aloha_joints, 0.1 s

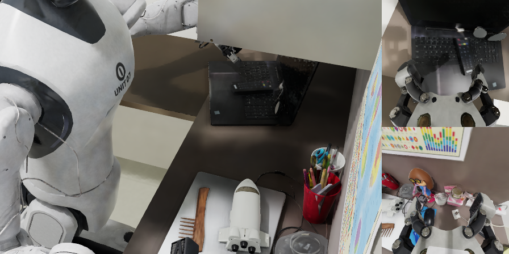R joints -85 -76 122 -127 -50 -27 60, 459 -347 276, 94 25 -25, 25 -97 1, 120. L joints 119 -56 -148 -78 30 -39 -46, 217 707 84, 74 10 -66, 28 -94 18, 120. Camera 536 -710 967, -26 72 -64, 94 34 0
[2.078, -0.985, -2.590, -1.363, 0.521, -0.674, -0.808, 1.00, -1.492, -1.335, 2.122, -2.225, -0.865, -0.464, 1.053, 1.00]

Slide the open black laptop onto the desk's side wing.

[2.043, -0.857, -2.595, -1.050, 0.403, -0.814, -0.853, 1.00, -1.492, -1.335, 2.122, -2.225, -0.865, -0.464, 1.053, 1.00]
